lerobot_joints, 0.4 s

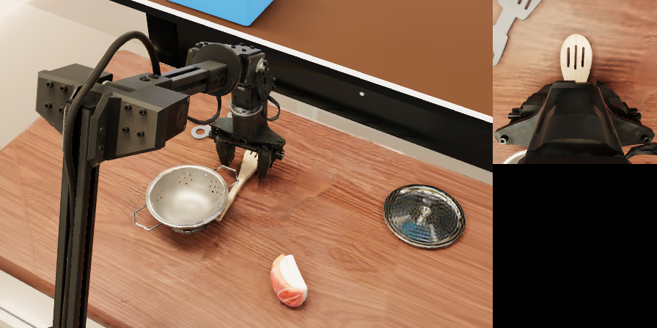R joints 5 26 2 2 62 -3, 370 24 21, 2 -1 -100, 8 -100 1, 44. Camera -142 -250 642, 60 32 -73, 47 -88 0
{"j1.pos": 5.0, "j2.pos": 26.0, "j3.pos": 2.2, "j4.pos": 2.2, "j5.pos": 61.6, "j6.pos": -2.6, "grip.pos": 78}

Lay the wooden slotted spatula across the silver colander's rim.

{"j1.pos": 4.8, "j2.pos": 27.2, "j3.pos": 3.2, "j4.pos": 2.9, "j5.pos": 59.5, "j6.pos": -2.8, "grip.pos": 78}
